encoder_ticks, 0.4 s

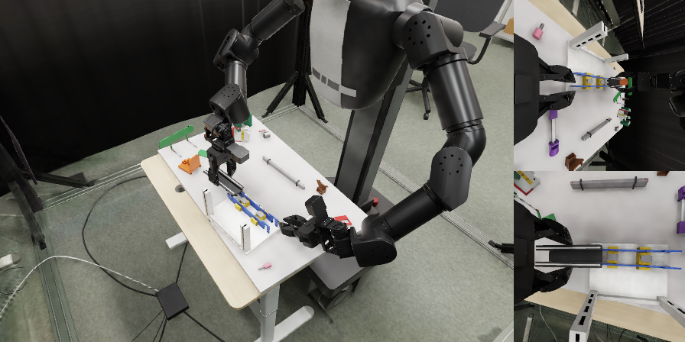R joints -42 -32 74 -91 29 45 71, 406 -148 62, 0 1 -100, 98 19 0, 56. L joints -24 49 -69 -66 30 -27 -39, 337 133 64, 13 -86 -50, -99 -15 1, 19. Camera 788 645 964, -40 -59 -70, -83 56 0
1570,1687,2887,1009,2383,2559,2856,56,1779,2608,1258,1294,2394,1739,1600,19

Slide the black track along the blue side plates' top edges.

1579,1702,2885,1024,2384,2573,2845,15,1779,2608,1258,1294,2394,1739,1600,18
